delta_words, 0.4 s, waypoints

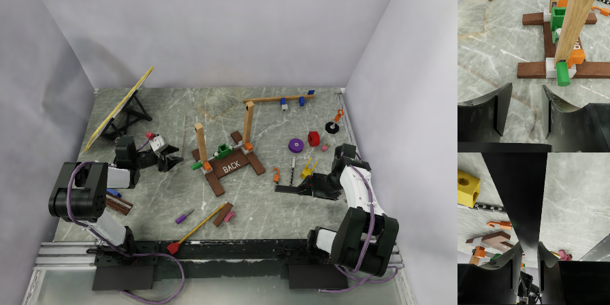R 270 887 379, -21 97 15, -11 13 -99, 20. L -175 874 515, 86 19 48, 48 3 -87, 42. Camera 963, 1 86 51, 100 -1 0

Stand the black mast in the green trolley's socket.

R left 9 up 29 away 21 tipaway 13 ccw 20 tipright 11 close 20 L down 1 tipaway 0 open 1
